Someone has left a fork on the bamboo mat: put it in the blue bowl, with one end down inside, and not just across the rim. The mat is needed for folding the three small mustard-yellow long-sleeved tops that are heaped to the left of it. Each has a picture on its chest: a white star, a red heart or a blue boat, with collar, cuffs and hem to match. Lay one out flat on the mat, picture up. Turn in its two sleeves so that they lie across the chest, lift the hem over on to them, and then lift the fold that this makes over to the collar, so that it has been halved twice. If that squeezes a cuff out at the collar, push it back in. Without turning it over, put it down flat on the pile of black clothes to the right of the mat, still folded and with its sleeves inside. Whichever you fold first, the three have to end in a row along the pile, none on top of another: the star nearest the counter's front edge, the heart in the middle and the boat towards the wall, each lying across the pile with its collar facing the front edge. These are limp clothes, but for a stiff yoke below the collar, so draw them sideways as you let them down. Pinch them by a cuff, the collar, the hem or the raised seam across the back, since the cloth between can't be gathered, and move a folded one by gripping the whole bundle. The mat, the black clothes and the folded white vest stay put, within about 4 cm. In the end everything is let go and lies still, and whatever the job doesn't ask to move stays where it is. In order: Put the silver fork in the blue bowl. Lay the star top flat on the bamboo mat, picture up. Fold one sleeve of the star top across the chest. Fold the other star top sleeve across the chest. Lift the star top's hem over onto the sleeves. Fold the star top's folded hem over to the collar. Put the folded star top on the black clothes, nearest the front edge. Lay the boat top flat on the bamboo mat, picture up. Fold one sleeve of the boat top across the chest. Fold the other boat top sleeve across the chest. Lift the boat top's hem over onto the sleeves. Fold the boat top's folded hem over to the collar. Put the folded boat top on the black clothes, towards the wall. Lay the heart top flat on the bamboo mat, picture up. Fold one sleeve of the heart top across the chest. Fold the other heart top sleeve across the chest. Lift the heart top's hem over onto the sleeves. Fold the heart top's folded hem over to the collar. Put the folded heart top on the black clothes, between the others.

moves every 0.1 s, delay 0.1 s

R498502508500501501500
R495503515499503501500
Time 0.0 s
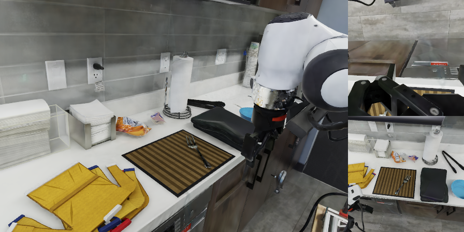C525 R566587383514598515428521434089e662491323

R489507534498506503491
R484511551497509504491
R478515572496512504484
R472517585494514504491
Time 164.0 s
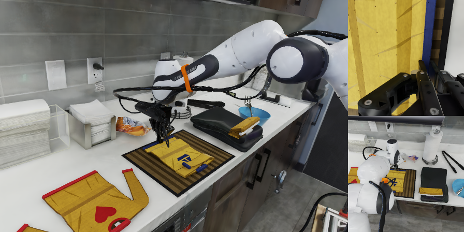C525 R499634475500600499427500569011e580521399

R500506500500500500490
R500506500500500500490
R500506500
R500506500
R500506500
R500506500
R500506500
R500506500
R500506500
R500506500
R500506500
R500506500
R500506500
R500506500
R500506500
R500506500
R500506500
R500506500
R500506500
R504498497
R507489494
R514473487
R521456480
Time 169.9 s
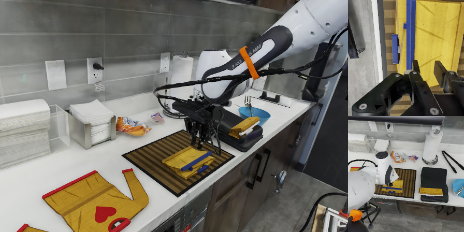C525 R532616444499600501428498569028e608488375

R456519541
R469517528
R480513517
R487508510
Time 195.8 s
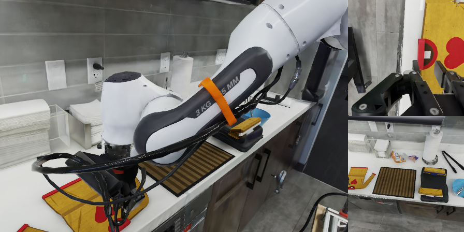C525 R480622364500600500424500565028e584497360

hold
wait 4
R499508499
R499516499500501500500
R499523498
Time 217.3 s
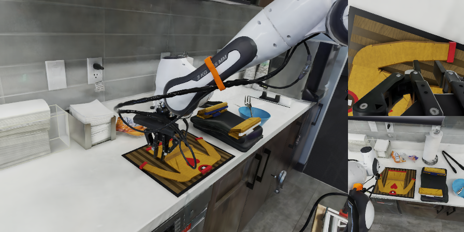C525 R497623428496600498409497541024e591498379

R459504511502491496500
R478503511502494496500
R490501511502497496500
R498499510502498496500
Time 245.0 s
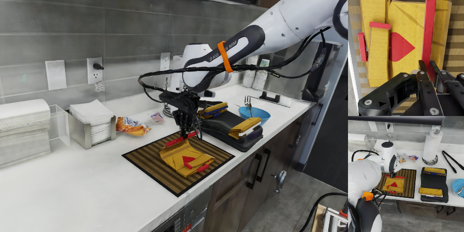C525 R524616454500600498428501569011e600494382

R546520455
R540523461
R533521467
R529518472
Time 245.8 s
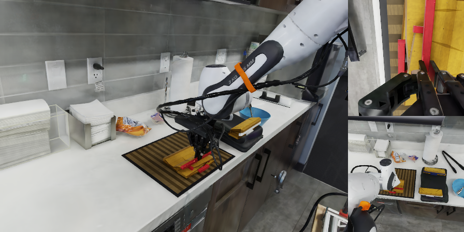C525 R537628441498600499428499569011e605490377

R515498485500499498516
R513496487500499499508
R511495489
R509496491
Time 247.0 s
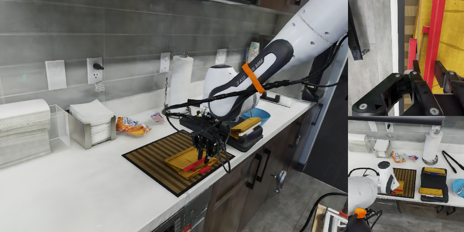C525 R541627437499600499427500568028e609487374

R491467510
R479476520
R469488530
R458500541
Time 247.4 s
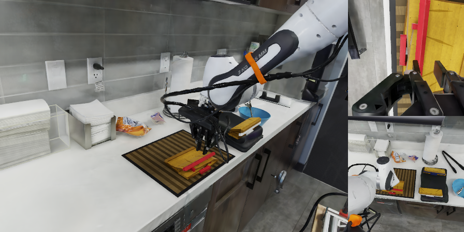C525 R538618440498600501427498568028e610487373

R449510549498501497500
R453516546498501497500
R459518540498501497500
R472516526498501497500
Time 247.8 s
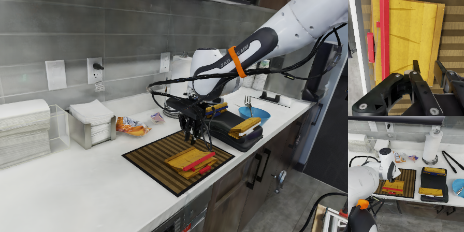C525 R527617451497600501427497569028e603491379

R482511516498501497500
R490506508498500498500
R494502505498501498500
R496501503
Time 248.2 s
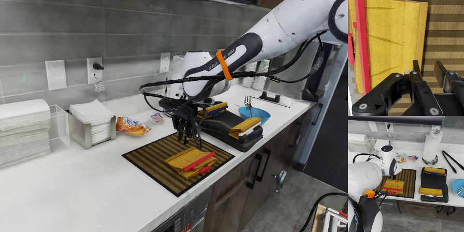C525 R522620456498600501427498568028e598495383

R497502502
R497503502
R497504502
R498503501
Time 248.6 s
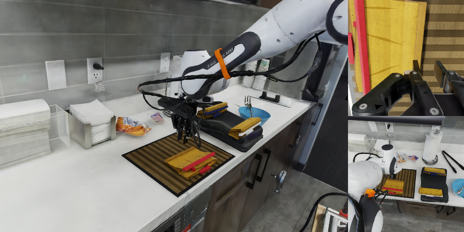C525 R522620456500600500427500569028e597496384

R498502500
hold
hold
R501498499
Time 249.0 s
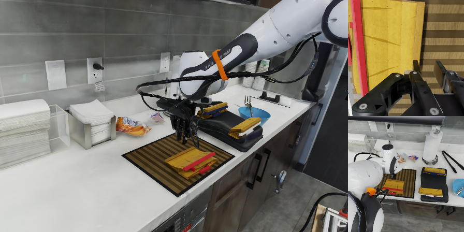C525 R521621457500600500428500569028e596497385

R501498499
R501499499
R501499499
R501499498
R501499498
R501499498
R501507498
R502516498500501500500
R503524498
R502531499500502501500
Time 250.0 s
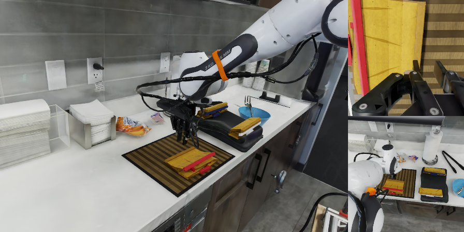C525 R522622456501600499428501569028e596497385

R500532501
R499530501
R498526502
R497523502
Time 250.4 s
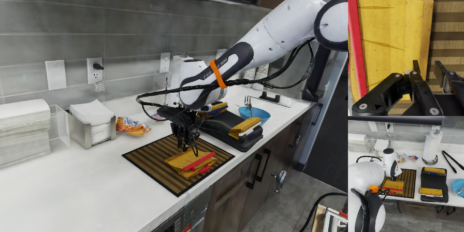C525 R523629456502600499429502570028e594499387

R497516502
R497511502
R497507502
R497505502
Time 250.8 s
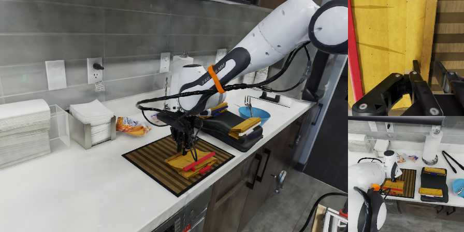C525 R523633456502600499429502570028e593501388

R497505502
R498505501
R499504500500500501473
R500503500500500500473
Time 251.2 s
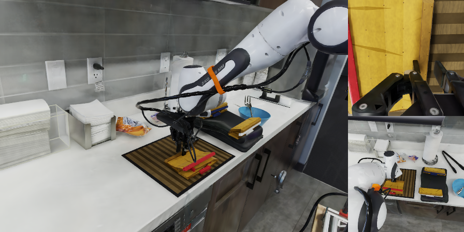C525 R522634456500600499429500571026e593501388

R500503500500500500476
R500502501500500500485
R499502501500500500488
R499502501500500500488
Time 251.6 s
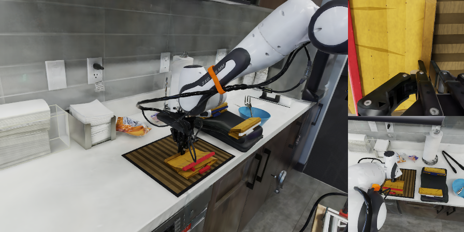C525 R522633456500600499429501571013e593501388

R499502501500500500488
R499502501
R499502501
R499502501
R499502501
R499502501
R499502501
R499502501
R499502501
R499502501
R499502501
R499502501
R499502501
R499502501
R499502501
R499502501
R499502501
R499502501
R501491500
R502480498
R506466494
R510451490
R519443481
R529441472
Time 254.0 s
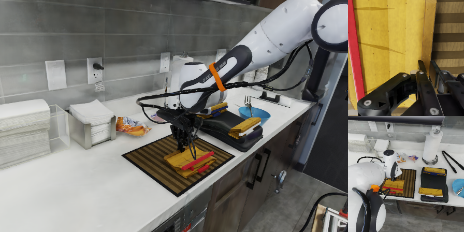C525 R522629456499600500429499571013e595499386

R539451461
R546463455
R549481451
R549495450
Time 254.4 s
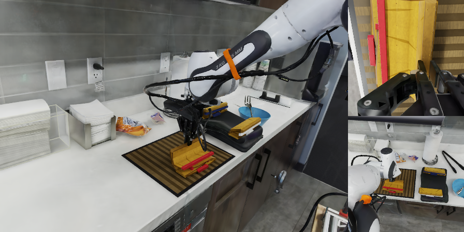C525 R528619450499600500430499571013e602492380

R545507453
R542514457
R537512462
R533507466
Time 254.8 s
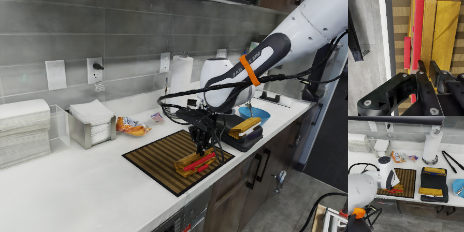C525 R539624439500600498430501571013e609487374

R523498475
R521498479
R515497485500500498514
R510495489501500499510
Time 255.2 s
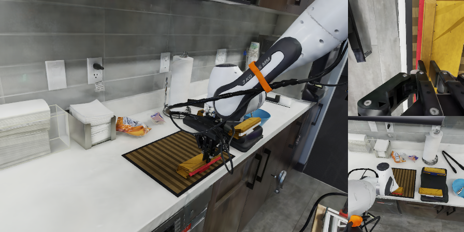C525 R544626434499600499430500571013e611486372

R510495490500500498510
R508494492
R507494493
R505494496
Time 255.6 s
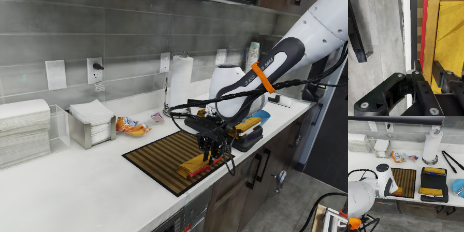C525 R545626432499600499430500571023e612485371

R504494498
R503495500
R502497501
hold
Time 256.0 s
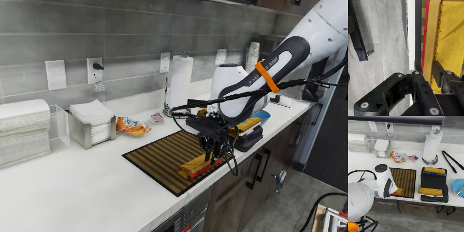C525 R546624431500600500430500571023e614485369

hold
R499493501
R498484501
R497480501501499501507
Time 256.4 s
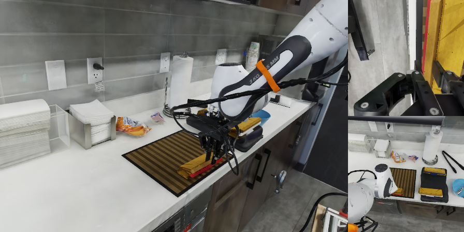C525 R547624431500600499430501571023e615484369

R495479502502499502507
R495484502504500504519
R496490501505500505515
R497495500506500506526
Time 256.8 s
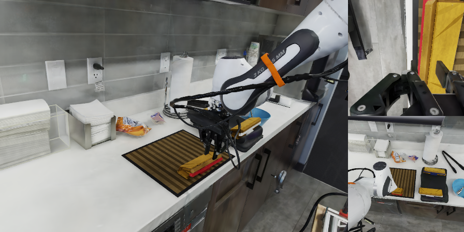C525 R546618431498600501429498571037e618483366

R497497500507500507518
R497498500508500508529
R496497500508500508523
R496497500508500508530
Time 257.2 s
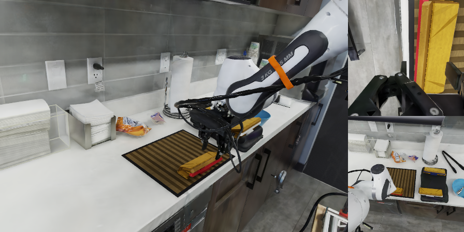C525 R546617432493600507430490570063e620482364

R496496500507500508521
R496497500505500507513
R497498500504500505505
R497499501503500503500
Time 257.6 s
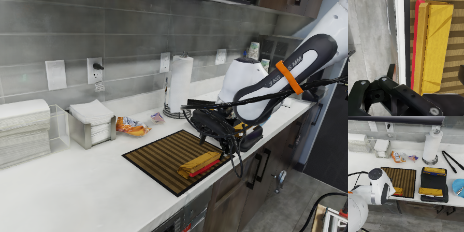C525 R545616431488598512430483570089e622482362

R497499502502500503500
R497499502
R497500502
R498500501
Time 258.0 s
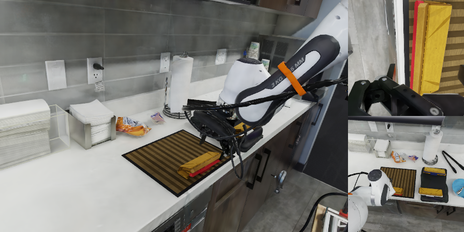C525 R545616431486598514431481569089e623482362

hold
hold
hold
hold
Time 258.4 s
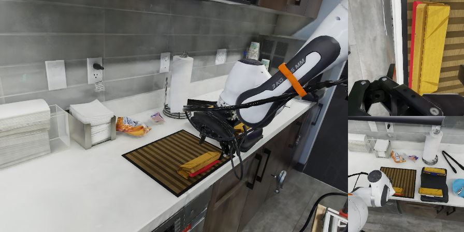C525 R544616432485598515431479569089e623482362

hold
R498507506
R496513511500501500500
R494525513
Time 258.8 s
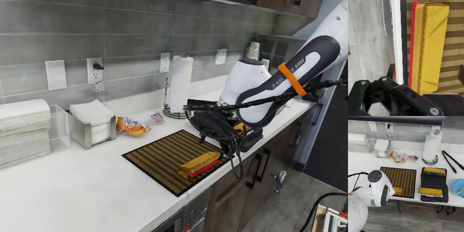C525 R544616432484598515431479570089e622482362

R492536514
R491543514
R490547514
R489543514
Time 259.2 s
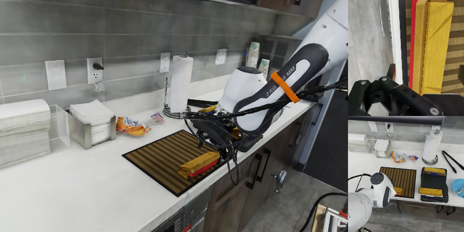C525 R544623433484598515432478570089e617483366

R489539513
R490527512
R492518510
R493510509
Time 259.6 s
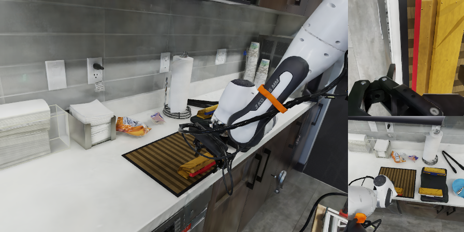C525 R543632435484598515432479570089e610487373

R494506507
R495504506
R496505506
R497505505499500499460
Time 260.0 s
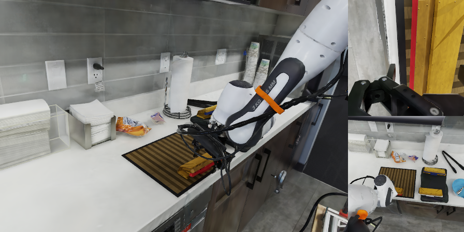C525 R542633436484598515432478570089e608487374

R498505504499500499460
R499504502499500499460
R500502500499500499460
R501500498499500499460
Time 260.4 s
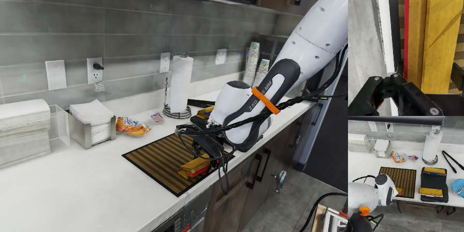C525 R541634438485598515432478570063e607488375

R503501495499500499460
R503501495499500499460
R503501495499500499460
R503501495
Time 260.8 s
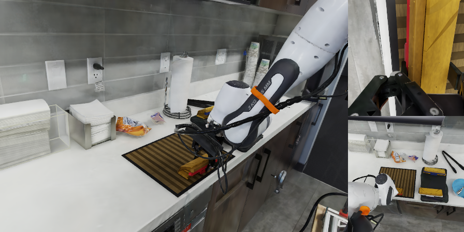C525 R540634438485598515432478570059e607488376

R503501495
R503501495
R503501495
R503501495
R503501496
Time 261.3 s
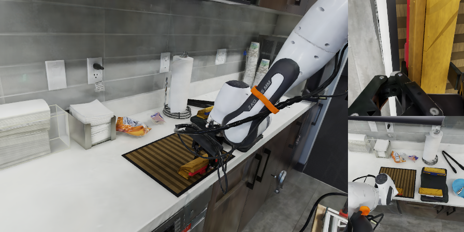C525 R540634438485598515432479570059e607488375

R502501496
R502501497
R502501497
R502501497
R502501497
R502501498
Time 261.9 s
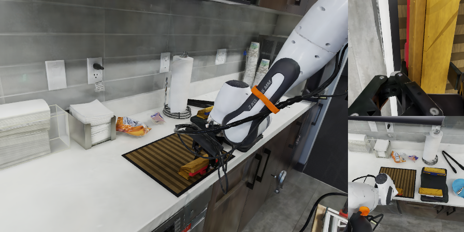C525 R541634437485598514432479570058e607488375

R501501498
R501501499
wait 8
R502492500
R502483501
R503462504
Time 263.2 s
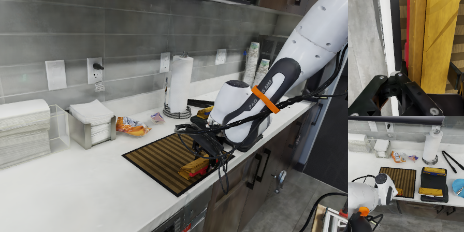C525 R541634437486598514432480570058e608488374

R501442509
R499421517503500503490
R499408522504500504490
R503409532504499505490
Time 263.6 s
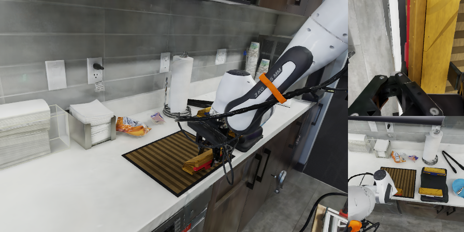C525 R544624435490599511431485571058e615485369

R508416541504499505490
R516434556504499505490
R521450568503500504490
R526467580503500504490
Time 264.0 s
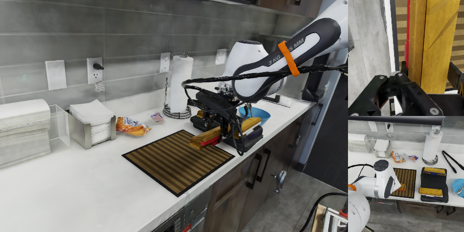C525 R548604443488599512432483571058e626481361

R529479589503500503490
R531486596503499503490
R531491600503499502490
R530492603504499501490
